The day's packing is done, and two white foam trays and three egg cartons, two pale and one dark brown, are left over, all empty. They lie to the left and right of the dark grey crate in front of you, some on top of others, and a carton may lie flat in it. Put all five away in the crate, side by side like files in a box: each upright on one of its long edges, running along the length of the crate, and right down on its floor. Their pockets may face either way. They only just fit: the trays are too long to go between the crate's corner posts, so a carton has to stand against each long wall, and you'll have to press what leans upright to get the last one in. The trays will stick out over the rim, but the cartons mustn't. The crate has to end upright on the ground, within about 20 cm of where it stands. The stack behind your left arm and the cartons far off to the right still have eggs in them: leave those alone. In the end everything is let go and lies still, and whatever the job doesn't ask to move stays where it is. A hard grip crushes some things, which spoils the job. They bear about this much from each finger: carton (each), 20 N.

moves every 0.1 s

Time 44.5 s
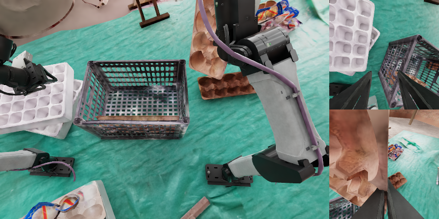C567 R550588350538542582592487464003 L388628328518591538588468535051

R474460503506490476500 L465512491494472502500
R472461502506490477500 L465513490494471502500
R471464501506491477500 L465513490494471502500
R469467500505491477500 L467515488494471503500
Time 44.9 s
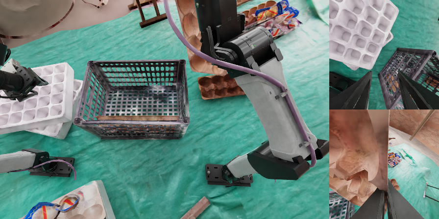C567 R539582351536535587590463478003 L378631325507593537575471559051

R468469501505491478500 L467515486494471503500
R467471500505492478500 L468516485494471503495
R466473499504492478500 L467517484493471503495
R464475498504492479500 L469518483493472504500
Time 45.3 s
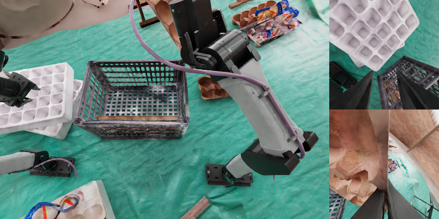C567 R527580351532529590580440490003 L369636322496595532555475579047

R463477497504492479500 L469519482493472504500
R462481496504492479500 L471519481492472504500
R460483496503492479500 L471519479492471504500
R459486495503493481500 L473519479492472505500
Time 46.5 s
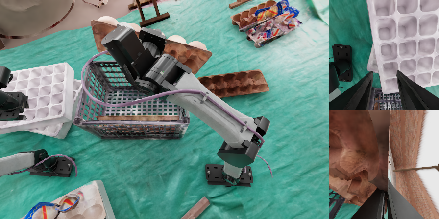C567 R491588347521521596528405515003 L352653309477597506494492600047

R466497492503495491500 L488510483492488505500
R465499492503495491500 L492504490494493504500
R465500492503495492500 L494502492494496503500
R475496494504496496500 L495502492494498503500
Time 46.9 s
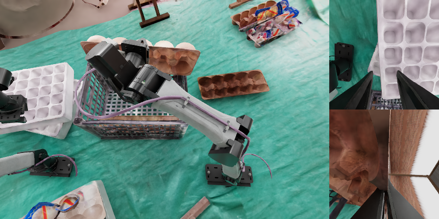C567 R479593345517521596512402519003 L350654308475597503487493599047

R480493495504497498500 L496502492494499503500
R484491496505498500500 L496502493494499503500
R483494496504498500500 L497502493494499502500
R482498496503498499500 L498502495496500501500
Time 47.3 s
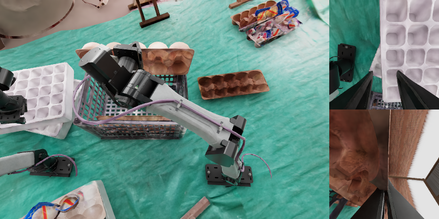C567 R474595343514519597505402519003 L349655306473596499486497599047

R484499497503498500500 L499500497
R487496498503499501500
R490493498504499502500
R490493498504500502500
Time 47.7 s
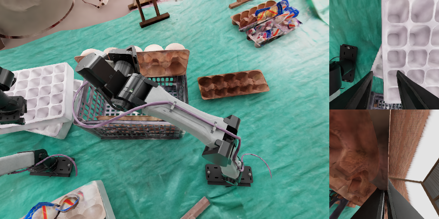C567 R471597343513519597500402520003 L349655306473596498486498599047

R490493497503499502500
R489495497503499502500
R492493498503500503500
R495489498503500505500
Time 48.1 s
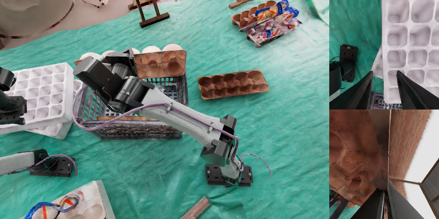C567 R469599342512519597497402520003 L349655306473596498485498599047

R496488499504500506500
R498486499504501506500
R498486499504501506500
R498486499504501506500
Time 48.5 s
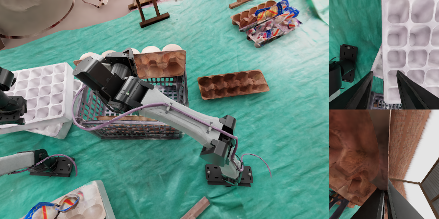C567 R468599342512519597497402519003 L349655306473596498485498599047

R498487499503500505500
R498490499503500504500
R499494500
R500498500
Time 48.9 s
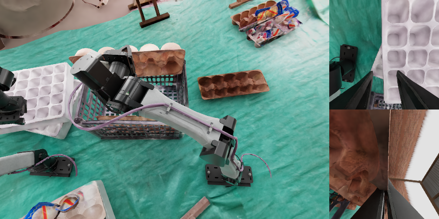C567 R467596342512516598501401516003 L349655306473596498486498599047

hold
hold
R501502500
R501502500
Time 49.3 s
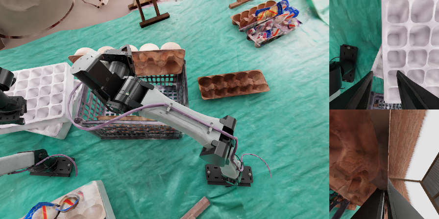C567 R467596342512516598502401516003 L349654306473596498486498599047

R501502500
hold
hold
hold
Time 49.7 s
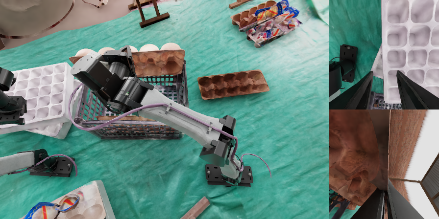C567 R467596342512516598501401516003 L349654306473596498486498599047

R501498499
R501498499
R501513503498500501500
R500527507497501501500
R500537510496501501500
R499538511496501503500
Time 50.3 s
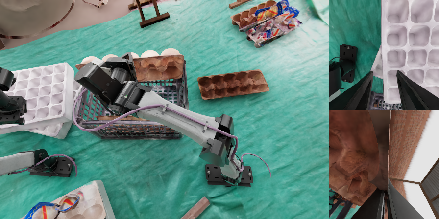C567 R467606343513519597496402520003 L349654306473596498486498599047

R499538514497501505500
R498537514497501506500
R497541515497501506500
R495542515497501506500
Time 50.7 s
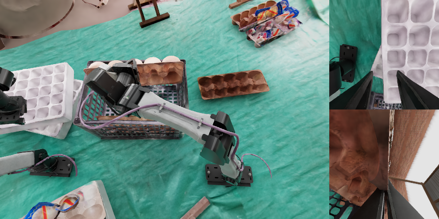C567 R468617346515523596498403523003 L349654306473596498486498599047

R494546516496501505500
R493550516495501504500
R493555516495501503500
R493554515495501503500
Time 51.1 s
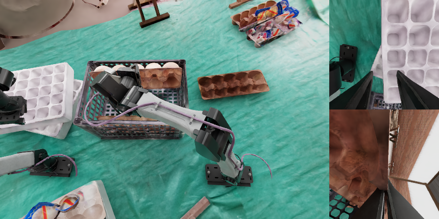C567 R468629350516526595499404527003 L349655306473596498486498599047

R494554516495501503500
R494554516496501504500
R495548515496500503500
R496546513497500503500
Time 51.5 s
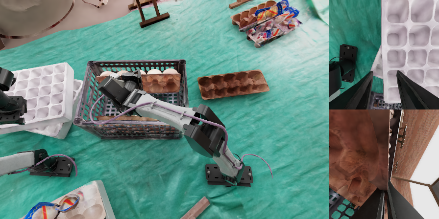C567 R468643353517530594500405531003 L349655306473596498486498599047

R496541512498500503500
R496535510499500503500
R496531510500500503500
R496528509
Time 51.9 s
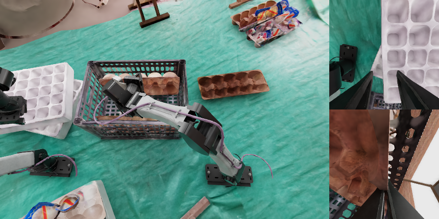C567 R467650355517530594501405531003 L349655306473596498486498599047

R497526509
R497521507
R498520507
R498520507
